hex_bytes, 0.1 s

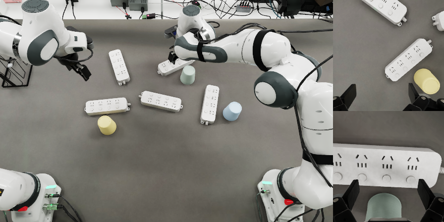R 94 979 719, -4 100 6, 84 1 54, 88. L -352 792 501, -1 100 0, 83 1 -56, 88. Camera 1034, 2 92 39, 100 -2 0

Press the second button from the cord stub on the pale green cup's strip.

800800800800800800005800800800800800800001
